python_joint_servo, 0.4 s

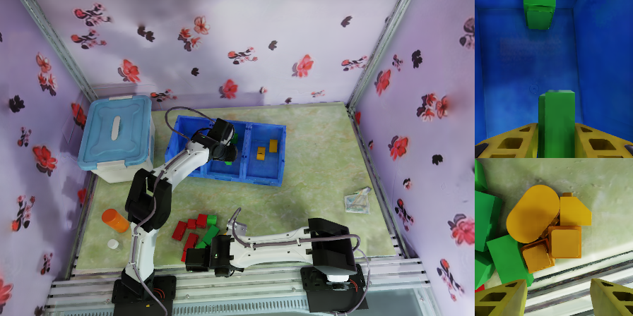R joints 85 106 78 -65 19 104, 83 19 84, 31 -7 -95, -31 -95 -4, 45. L joints -33 124 101 -37 0 -19, 453 13 90, 43 -27 -86, -28 -95 15, 23. Camera -105 -3 953, 53 -2 -85, -6 -100 -2
right.servo_j([1.479, 1.851, 1.370, -1.127, 0.329, 1.821])
right.gripper.move(0.045)
left.servo_j([-0.568, 2.160, 1.763, -0.638, -0.004, -0.325])
left.gripper.move(0.023)

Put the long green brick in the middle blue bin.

right.servo_j([1.480, 1.850, 1.360, -1.166, 0.347, 1.837])
left.servo_j([-0.566, 2.160, 1.769, -0.602, -0.022, -0.323])
left.gripper.move(0.000)
